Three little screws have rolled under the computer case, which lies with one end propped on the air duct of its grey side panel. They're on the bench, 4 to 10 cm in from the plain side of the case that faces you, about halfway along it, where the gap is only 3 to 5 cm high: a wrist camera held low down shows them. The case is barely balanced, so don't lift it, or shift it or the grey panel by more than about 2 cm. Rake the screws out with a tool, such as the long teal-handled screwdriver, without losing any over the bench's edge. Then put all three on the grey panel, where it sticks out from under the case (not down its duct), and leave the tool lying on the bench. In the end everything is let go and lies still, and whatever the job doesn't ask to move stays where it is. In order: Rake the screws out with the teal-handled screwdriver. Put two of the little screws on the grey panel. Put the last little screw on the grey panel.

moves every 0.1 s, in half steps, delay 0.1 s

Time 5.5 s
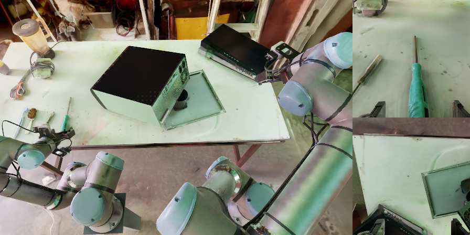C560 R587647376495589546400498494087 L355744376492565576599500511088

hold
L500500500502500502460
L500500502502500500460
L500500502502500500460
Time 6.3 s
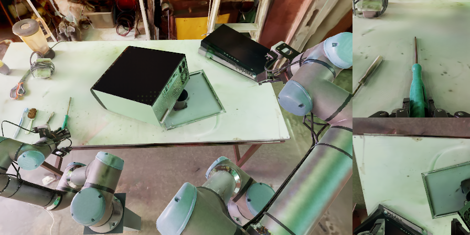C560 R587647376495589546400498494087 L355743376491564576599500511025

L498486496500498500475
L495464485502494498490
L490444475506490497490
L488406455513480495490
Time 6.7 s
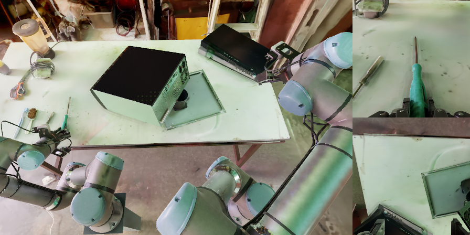C560 R587647376495589546400498494087 L354741375490564577599500513025

L486378438521472492490
L497352431527464491490
L507336428531458489490
L512370445525466490490
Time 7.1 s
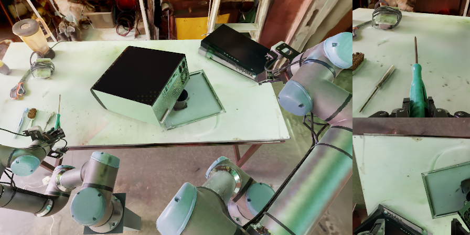C560 R587647376495589546400498494087 L353726368483557580597495524025

L529366455525466490490
L542362464527464491490
L559350474529460489490
L574340481531456489490
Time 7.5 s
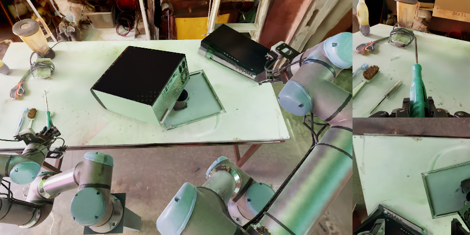C560 R587647376495589546400498494087 L356710362473549583592487538025

L589340491531456487490
L575380497525466490490
L582382504525466490490
L592384509525468490490
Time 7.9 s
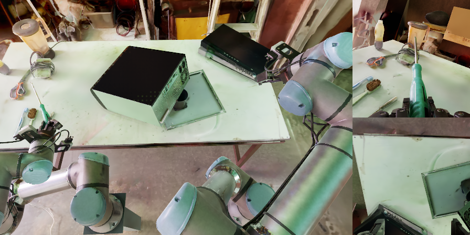C560 R587647376495589546400498494087 L366692361461540583583478551025

L605376513525464490490
L621370516527462491490
L599402514521472492490
L605402513521470492490
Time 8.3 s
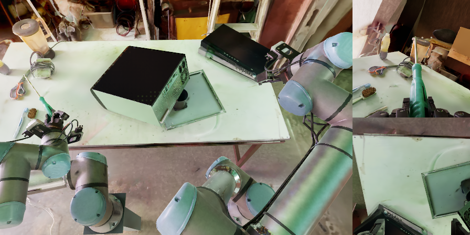C560 R587647376495589546400498494087 L378677362450533580574469559025

L599414512519474492490
L599416510519474492490
L590428509517478494490
L578440508515482495490
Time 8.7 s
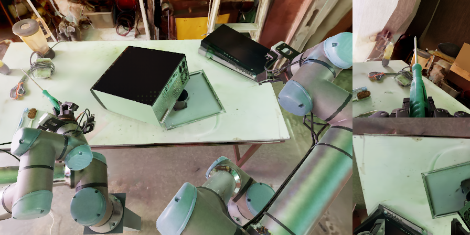C560 R587647376495589546400498494087 L389667363443529577567462564025

L556460506508488497490
L536474504506492499490
L522486502
L510492501
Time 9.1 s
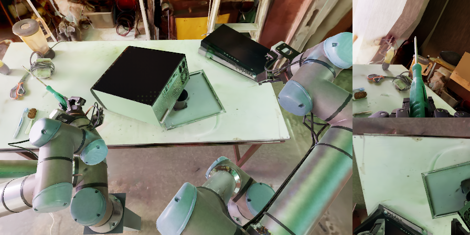C560 R587647376495589546400498494087 L395662364439527575563459566025

L506496501
hold
hold
hold
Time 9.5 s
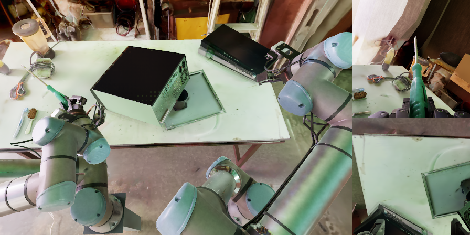C560 R587647376495589546400498494087 L396661364439526575563458566025

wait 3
L506504501
L524510502496502500490
L552522505494504501490
L586538507490506501490
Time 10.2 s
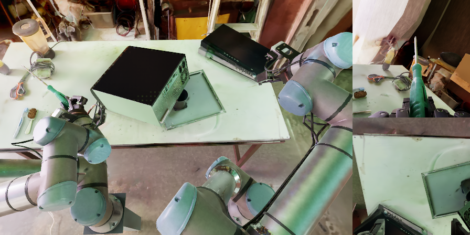C560 R587647376495589546400498494087 L397662364439527575562458566025

L620558506488508503490
L653578501485510505490
L678600492481512506490
L697620480479512508490
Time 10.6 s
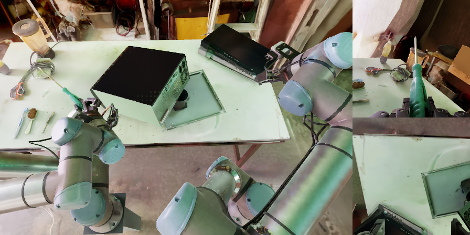C560 R587647376495589546400498494087 L412669365441530575565463566025

L707642465477514510490
L710660449475516510490
L659630456479512508490
L652642443479514508490
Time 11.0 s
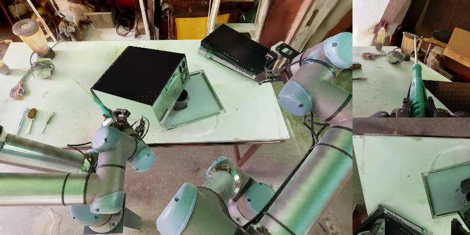C560 R587647376495589546400498494087 L437686361444536575570471565025

L644654432477514510490
L643674418475516512490
L636688405475518512490
L621694398475518514490
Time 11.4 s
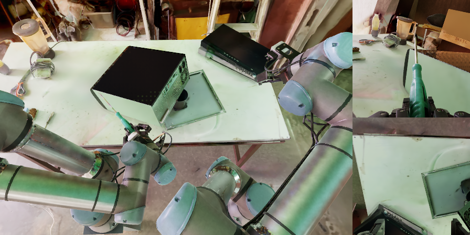C560 R587647376495589546400498494087 L455704353447541574575480564025

L599692393475518514490
L579682397475518514490
L558668403477516514490
L541648414479514512490
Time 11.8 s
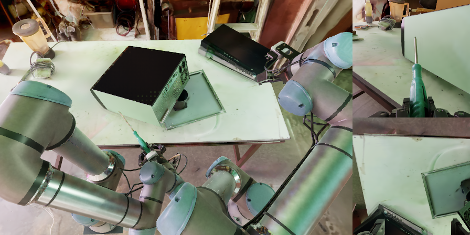C560 R587647376495589546400498494087 L467727340450546574580491560025

L526626426483512510490
L516600441487510509490
L508572459491508507490
L503546474493506505490
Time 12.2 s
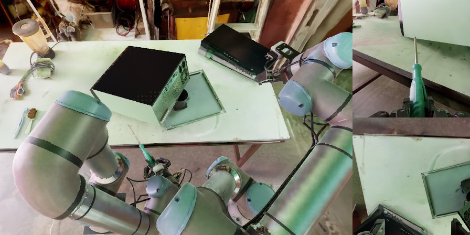C560 R587647376495589546400498494087 L470741332452549573583498556025

L499526486
L499514494
L498506498
hold
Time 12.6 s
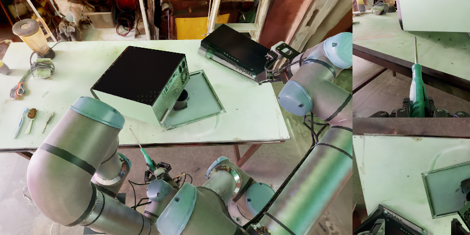C560 R587647376495589546400498494087 L471744330452550572584500555025

hold
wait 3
L503496506498502498490
L507494513496506496490
L512492523493510493490
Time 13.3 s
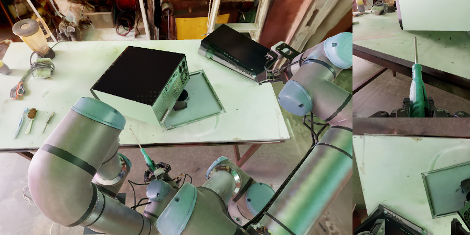C560 R587647376495589546400498494087 L471744330453550573584501554025

L517490530489514493490
L520488536487516493490
L519488534489516493490
L520488538489516493490
